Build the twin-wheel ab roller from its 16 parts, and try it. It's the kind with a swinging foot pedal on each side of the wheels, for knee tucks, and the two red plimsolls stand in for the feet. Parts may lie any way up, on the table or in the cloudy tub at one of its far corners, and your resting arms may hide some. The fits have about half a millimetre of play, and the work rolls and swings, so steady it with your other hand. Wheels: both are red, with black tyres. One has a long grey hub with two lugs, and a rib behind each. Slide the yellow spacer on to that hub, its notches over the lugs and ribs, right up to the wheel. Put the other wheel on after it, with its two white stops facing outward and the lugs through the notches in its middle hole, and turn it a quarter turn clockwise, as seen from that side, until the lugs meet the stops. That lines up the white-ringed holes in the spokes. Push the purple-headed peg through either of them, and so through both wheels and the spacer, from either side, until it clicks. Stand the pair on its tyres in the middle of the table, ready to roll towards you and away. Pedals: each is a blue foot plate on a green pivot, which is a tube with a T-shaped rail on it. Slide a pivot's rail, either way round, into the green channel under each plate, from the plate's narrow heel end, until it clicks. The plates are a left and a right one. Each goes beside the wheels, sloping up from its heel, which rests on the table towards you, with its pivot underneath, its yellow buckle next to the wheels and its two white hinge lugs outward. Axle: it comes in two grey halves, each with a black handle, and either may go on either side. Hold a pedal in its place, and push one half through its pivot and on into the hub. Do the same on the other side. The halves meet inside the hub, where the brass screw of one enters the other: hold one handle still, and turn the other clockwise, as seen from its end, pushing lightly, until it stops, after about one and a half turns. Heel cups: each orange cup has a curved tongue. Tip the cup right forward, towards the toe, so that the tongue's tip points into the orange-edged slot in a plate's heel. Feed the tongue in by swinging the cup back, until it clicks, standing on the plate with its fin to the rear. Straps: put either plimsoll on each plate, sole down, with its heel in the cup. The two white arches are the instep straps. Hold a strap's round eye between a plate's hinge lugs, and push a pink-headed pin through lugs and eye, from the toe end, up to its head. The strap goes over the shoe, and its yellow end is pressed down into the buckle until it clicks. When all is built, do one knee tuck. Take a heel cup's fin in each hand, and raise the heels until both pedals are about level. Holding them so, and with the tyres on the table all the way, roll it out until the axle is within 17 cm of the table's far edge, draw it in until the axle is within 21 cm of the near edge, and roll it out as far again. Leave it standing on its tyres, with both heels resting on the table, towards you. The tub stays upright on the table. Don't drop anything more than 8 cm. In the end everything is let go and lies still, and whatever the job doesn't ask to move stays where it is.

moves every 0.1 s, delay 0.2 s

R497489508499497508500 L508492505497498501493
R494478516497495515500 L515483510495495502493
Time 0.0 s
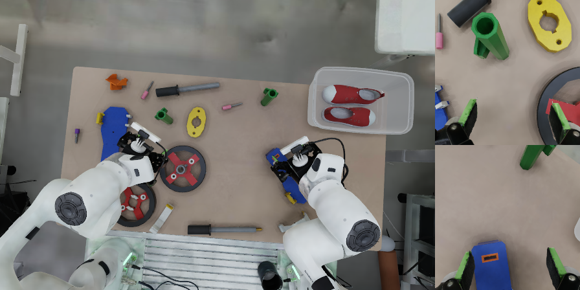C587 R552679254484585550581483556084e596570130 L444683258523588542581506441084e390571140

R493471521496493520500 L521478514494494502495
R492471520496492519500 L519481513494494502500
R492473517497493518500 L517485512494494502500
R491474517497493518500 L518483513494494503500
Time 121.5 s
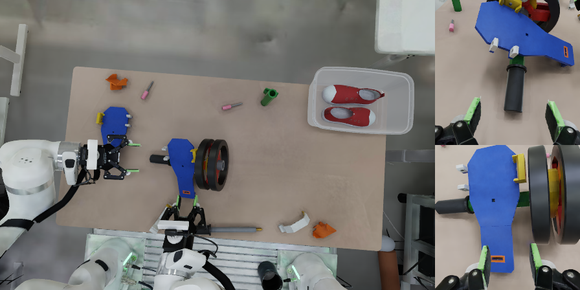C587 R474674215505567574596476515048e574574144 L431685245589546499502494400077e386573156

R500500500497471468500 L492501501493489509500
R500500500497472468500 L491501502493489509500
R499500501497472468500 L491501501493489509500
R500500501497471468500 L491501501493489509500
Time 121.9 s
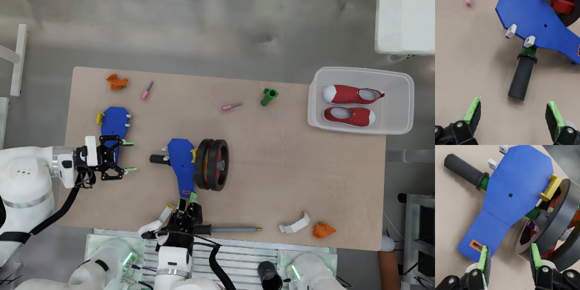C587 R474674214505567574558437552048e574573144 L427685245582557508520484403077e385571147

R506489510496481480500 L492501501494490508500
R513479517496490492500 L493501501495492507500
R517473520496492495500 L494501501495493506500
R517477516495492495500 L493500501495493506500
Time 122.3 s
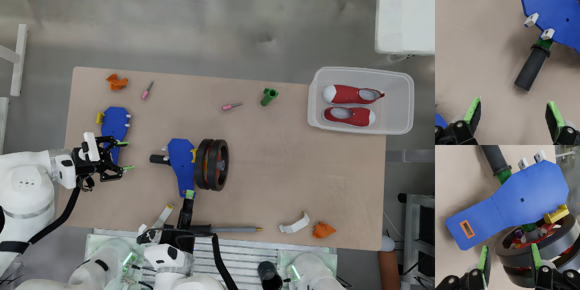C587 R476669219504568573518428567048e576573139 L424686246574566513536478409077e385571140

R516478517495492495500 L493500501496493506500
R516477519495492495500 L493500500496493506500
R517480519495491495500 L493501500495492507500
R517481519494490494500 L493501501495491507500
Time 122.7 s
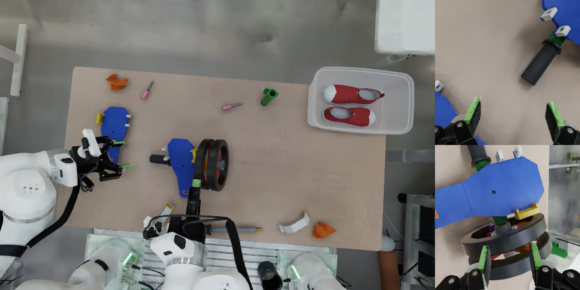C587 R483659227501572569504431572048e578571126 L421686247566573515547475415077e386571137

R516484518495492495500 L494500501496493506500
R516486518495492495500 L493501500495493506500
R517487520495489494500 L491501501494491507500
R516490519495491495500 L494499502496493506500
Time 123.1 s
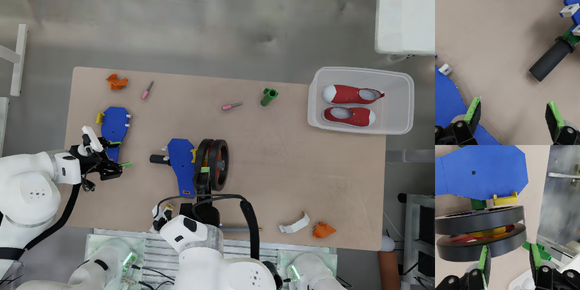C587 R490653235499577564488436576048e581571124 L418687247558580516559473424077e387571135

R516494520495492495500 L494499501496493506500
R517497521494490494500 L491500501495491507500
R516497520494491495500 L493500501496493506500
R515499521495491495500 L495499501496494506500
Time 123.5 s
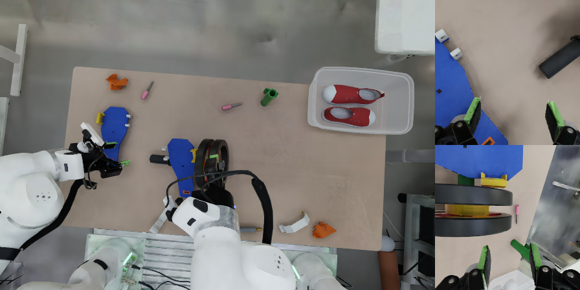C587 R498649245497581558471443577048e583570127 L415688247548586516570473434077e389571134

R515500520494489494500 L492501502494492507500
R517500520495492495500 L493500503495493506500
R515499521495491495500 L494500503495493506500
R516501521494489493500 L492501502495492507500
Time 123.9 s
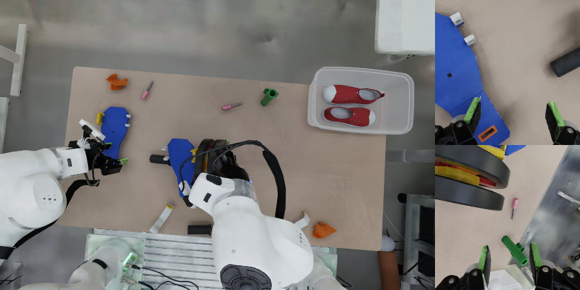C587 R506649255496585552457451576048e584570133 L412687248540591514578475443076e391571134

R516499521494492495500 L494500502496493506500
R516500523495492495500 L493500502495493506500
R516501521494489493500 L491501502494492507500
R517500520495491495500 L494500503495493506500
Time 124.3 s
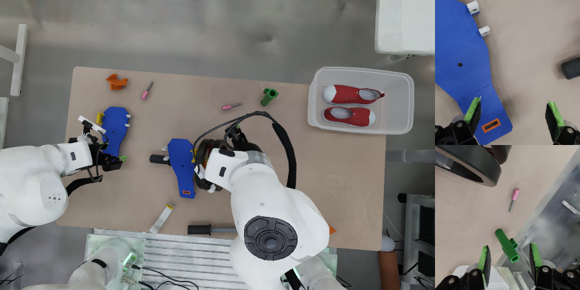C587 R512649263498589546442461572048e584571140 L409688248531595511586478454076e393571135

R515503522495491495500 L495500502496493505500
R516506521494489494500 L492501501495492507500
R516505521494492495500 L493500502495494506500
R516508523495492495500 L495500503495494506500
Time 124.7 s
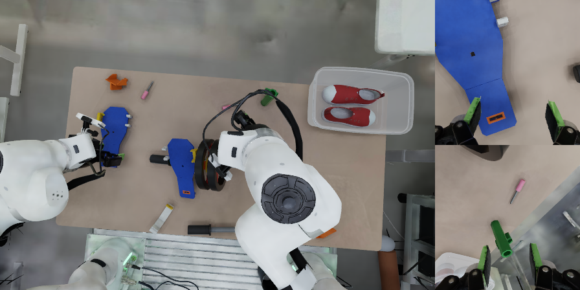C587 R520651272500592539429472564048e584572147 L406688248521598506592482466076e394571137

R515512520495490493500 L493501503495492506500
R516512521495491494500 L494500502496493506500
R517513523495492495500 L494500503496493506500
R516515521495491494500 L493501502495493506500
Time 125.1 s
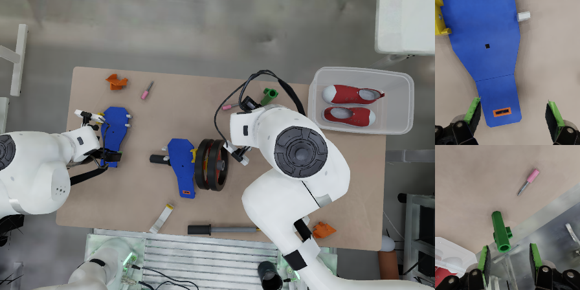C587 R528655282503594533419483556048e584575157 L404689249513599501596488477076e395571141

R516516520496491495500 L494500503495494506500
R509510513497495497500 L497499502497496503500
R507507509498496497500 L498499501498497503500
R506506509498495496500 L498500501498496503500
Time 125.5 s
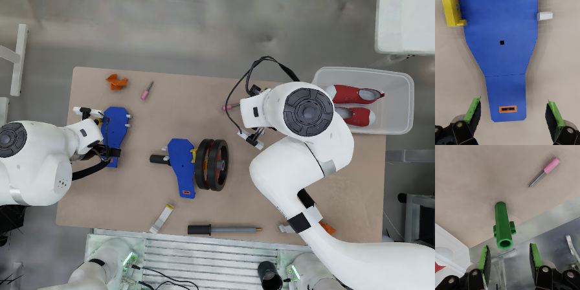C587 R534661290506596528413491548048e585579166 L401689250506600495599494486076e396571145

R508510511497496497500 L497500502498496503500
R507509510498497498500 L498500502499497502500
R504505506498497498500 L498500501499498502500
R503503504499497498500
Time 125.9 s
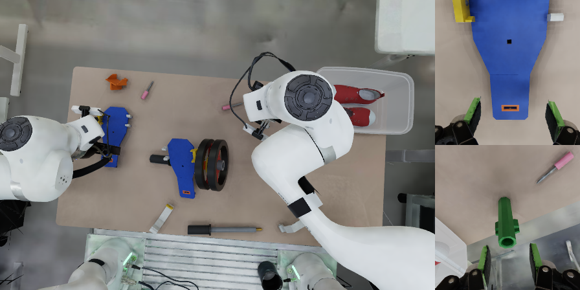C587 R537665294508596526410496543048e585581170 L400689250503600493600497491076e395571146

R503504505 L499500502499499501500
R504505506499498499500 L499500502499498501500
R504505506498498499500 L499500501499498502500
R503504505498498498500
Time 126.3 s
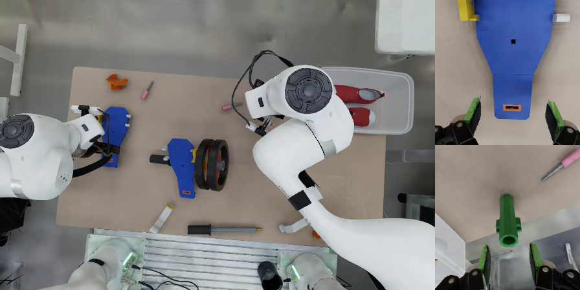C587 R538666295509596525408498540048e585582172 L399689250501600491600498493076e395571147

R501501502
hold
hold
hold
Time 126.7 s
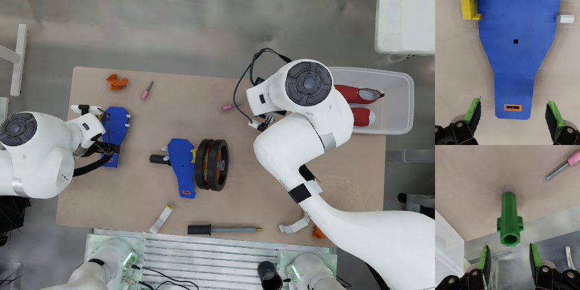C587 R539667297510596524408500538048e585584174 L399689250500600490600499494076e395571148

hold
hold
hold
hold
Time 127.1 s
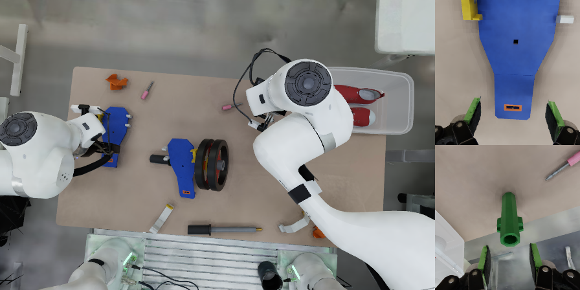C587 R539667297510597524408500538048e585584174 L399689250500600491600499494076e395571148

hold
R501509503 L499510499
R501517505 L499519499
R501520506 L499523498
R501516505 L500518499
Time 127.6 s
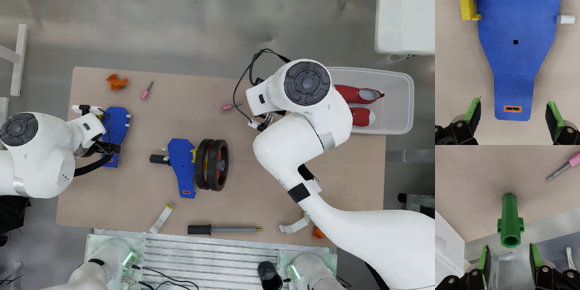C587 R540670297511597523407501538048e584584175 L399693249500600490600499494076e395572149

R502511503 L500513499
R502512503 L499513499
R501508502501500501460 L499509499499500501460
R500502501501500501460 L499503499500500501460
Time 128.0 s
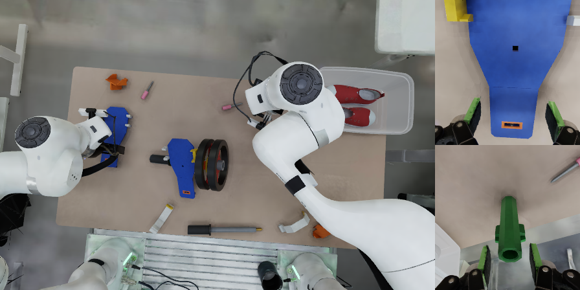C587 R540676299511597524407501538048e585586178 L399700249500600490600499494076e395572153

R500498500500500500460 L500499500500500500460
R500499499500500500465 L500499499500500500460
R499500500500500500471 L500499499500500500460
R499500500500500501471 L499499499500500500460
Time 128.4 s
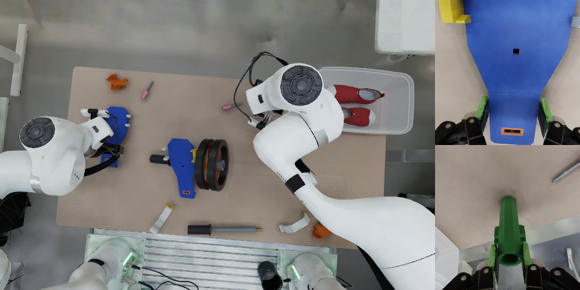C587 R540676299510597524408500538029e585586178 L399700249500600490600499494059e394572154

R500500500500500500471 L499499499500500500460
hold
hold
hold
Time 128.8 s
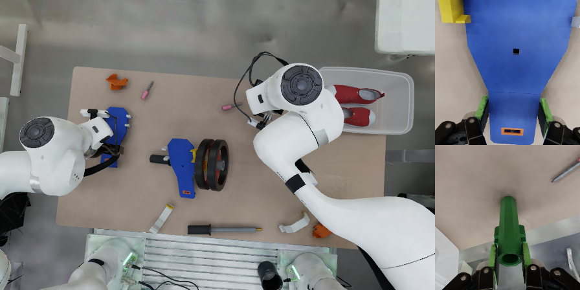C587 R540676299510597524407500538029e585586178 L399700249500600490600500494059e394572153

hold
R500492500 L500493500
R500483500 L500487500
R500474499 L501472500
R500472498 L501463500
R500469499 L500459500
R501467499 L499461500
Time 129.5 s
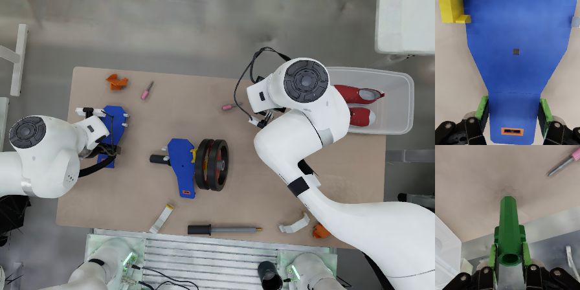C587 R540667299510596525408500538029e585585176 L399690249500600491600500494059e395572148

R500479499 L500480500
R499495498 L501495501
R499504500 L501504501
L500502502
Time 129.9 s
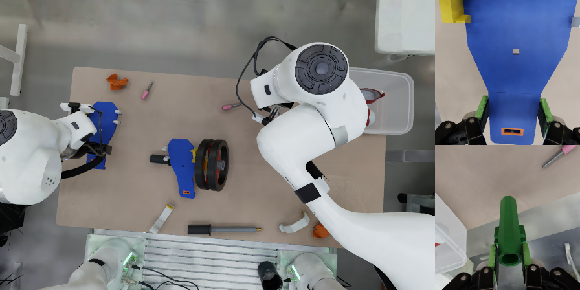C587 R540659299510597524408501538029e585584175 L399680248500600490600500494059e396571142

hold
hold
hold
hold
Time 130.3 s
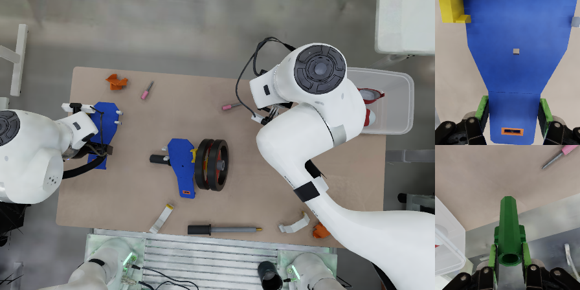C587 R540659299510596524408500538029e585584175 L399680249500600490600499494059e396571142

R500500499502521506490 L510496503502500496490
R500500500504541511490 L520491505503499493490
R500500500505546511490 L525488504504499491490
R498501500505546511490 L524488503504500491490
R499500500505546511490 L523489504505500491490
R500500501506546511490 L523490503504500491490
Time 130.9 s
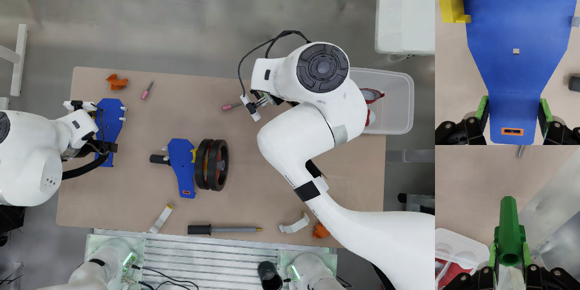C587 R540659299510597523453484587029e584584175 L408676251512599496599488495059e396571140

R500500501506546511490e490499496 L524490503504500491490
R499501500505546511490e489499496 L523490503504499491490
R498500500505546511490 L524490504505499491490
R499500501505546511490 L524489503505500491490
